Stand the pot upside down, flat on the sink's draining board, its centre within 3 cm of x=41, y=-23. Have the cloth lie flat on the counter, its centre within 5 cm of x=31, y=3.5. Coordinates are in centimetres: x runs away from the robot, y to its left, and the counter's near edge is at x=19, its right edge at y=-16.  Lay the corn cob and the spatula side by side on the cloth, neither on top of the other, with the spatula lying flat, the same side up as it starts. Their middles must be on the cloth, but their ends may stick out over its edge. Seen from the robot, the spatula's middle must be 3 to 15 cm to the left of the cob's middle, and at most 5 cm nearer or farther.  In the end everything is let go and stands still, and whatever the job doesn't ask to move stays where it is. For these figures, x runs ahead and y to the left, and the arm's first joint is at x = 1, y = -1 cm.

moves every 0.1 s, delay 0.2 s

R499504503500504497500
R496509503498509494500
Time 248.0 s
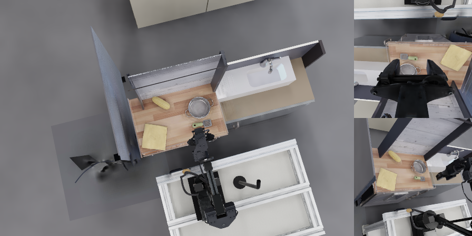C582 R521819272510600502404510474057

R493519511500517487500
R489529518501524481500
R486537521506526476500
R484541524511528472500
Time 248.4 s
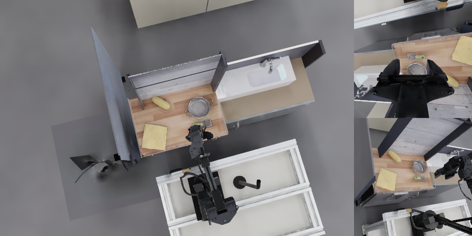C582 R521823276522597502403523496057

R483543525518525473500
R482545526524522475500
R482544525530519479500
R483544525534516482500
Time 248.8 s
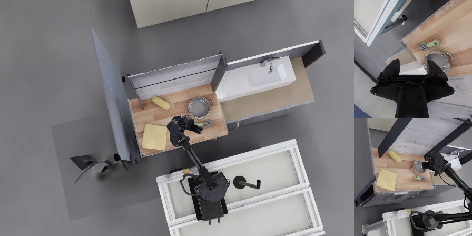C582 R516838288557582507425547547057

R483544524535512489500
R483543524536509494500
R488533518529506497500
R490526512520503500500
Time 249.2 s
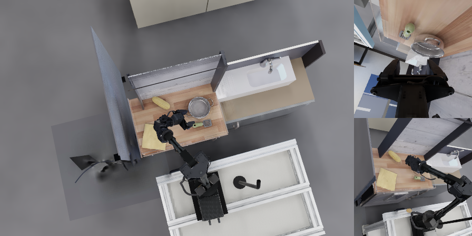C582 R510854300575559529450523584057

R493512505511501500500
R496504500
R497500499
R497499499
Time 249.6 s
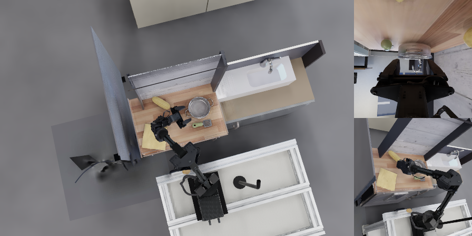C582 R508863305577550539454502589057

R498499499
R497499499
R498500499
hold
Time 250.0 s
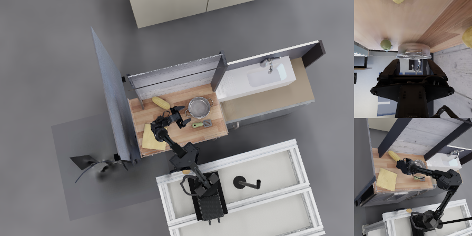C582 R508863305577550539454502589057

hold
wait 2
R504507502
R509514504
R512516505499500500500
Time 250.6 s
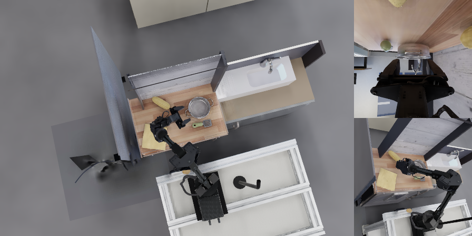C582 R507863305577550540454501589057

R512514504
R515510504
R515509504
R511505502499502500460
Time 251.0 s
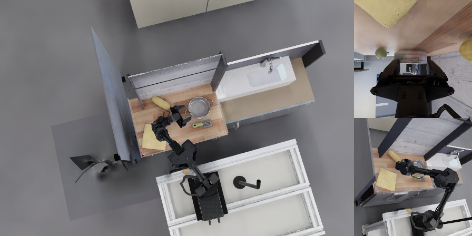C582 R508868307576550542451500587057

R507502500499502500460
R505502499499501500460
R505501500499501500466
R505501500499501500466
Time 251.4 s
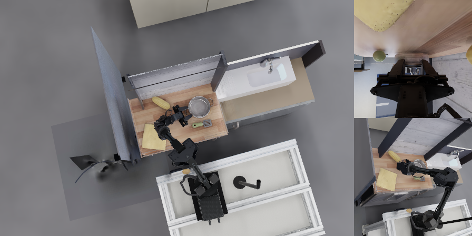C582 R510869308576550542452500588035

R504501499499501501466
R504501500
R503501500
R502501500
hold
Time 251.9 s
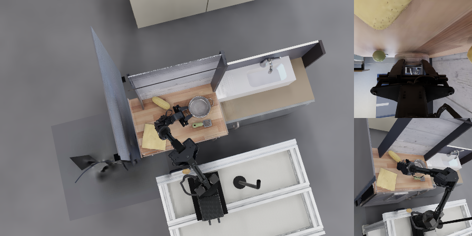C582 R511869308576550542452500588035

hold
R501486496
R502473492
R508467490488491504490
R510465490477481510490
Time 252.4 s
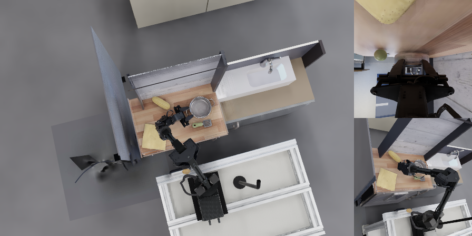C582 R512868307576551541452501588035

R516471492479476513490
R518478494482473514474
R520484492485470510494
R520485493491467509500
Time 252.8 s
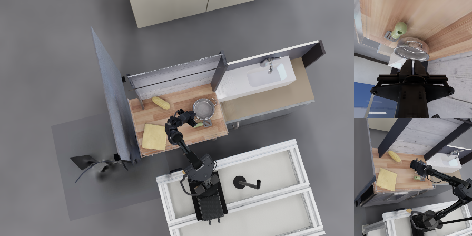C582 R517858303556571542426520564004

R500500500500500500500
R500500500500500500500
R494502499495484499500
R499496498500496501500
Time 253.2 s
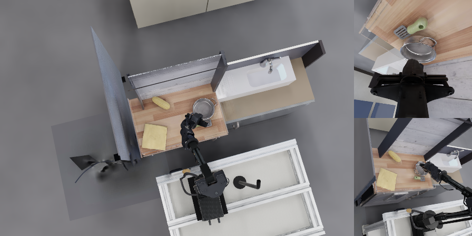C582 R522856301538581545411520541000

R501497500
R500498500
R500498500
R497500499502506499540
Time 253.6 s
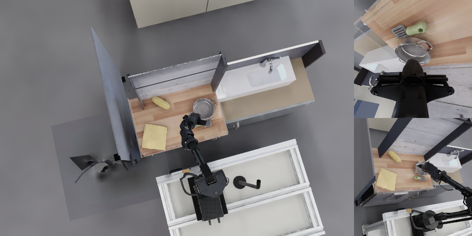C582 R521856301534582547407522530000

R494502500504512499540
R490507501508518495539
R484510502513521492519
R481513502519520490506
R479513502523518489500
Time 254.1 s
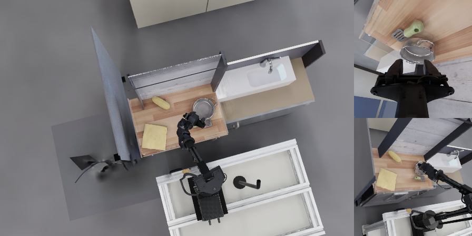C582 R521857301547576544419517557047

R481512501520511491500
R483509501518506493500
R489504501510502495500
R492503501502498497500
